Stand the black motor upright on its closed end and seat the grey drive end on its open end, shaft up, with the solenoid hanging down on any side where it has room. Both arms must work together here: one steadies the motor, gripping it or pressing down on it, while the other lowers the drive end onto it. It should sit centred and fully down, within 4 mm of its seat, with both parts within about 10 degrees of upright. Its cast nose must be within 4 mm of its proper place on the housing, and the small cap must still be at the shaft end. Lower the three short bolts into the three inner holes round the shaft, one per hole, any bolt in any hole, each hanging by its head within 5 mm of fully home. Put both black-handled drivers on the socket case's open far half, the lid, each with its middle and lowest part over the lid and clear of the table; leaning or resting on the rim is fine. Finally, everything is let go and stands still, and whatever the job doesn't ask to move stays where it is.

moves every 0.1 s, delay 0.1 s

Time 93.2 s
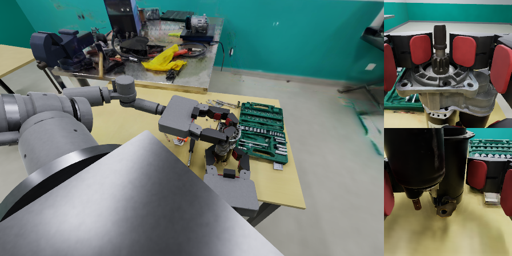C548 R536658356516525595599501483038e571621206 L539623352596512473473503404002e373591353 E546548

L500503500
L500502500
L500503499
L500504499
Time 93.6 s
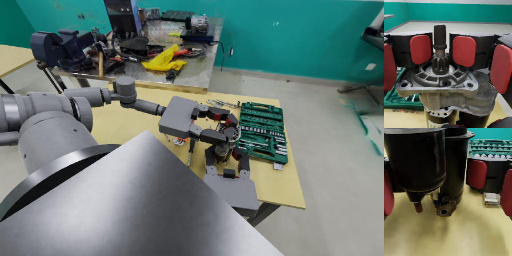C548 R536658356516525596599501484038e571621206 L539624352596512473473503404002e373592353 E546548

L500503500e499497502
L500502500e500496502
L500503500
L500503499
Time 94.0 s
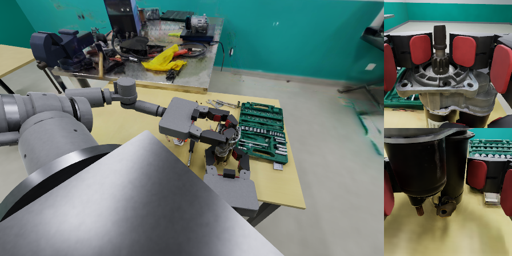C548 R536658356516525596599501483038e571621206 L539625352596512473473503404002e373592354 E546548

L500503499
L500503500
L500503500
L500503499
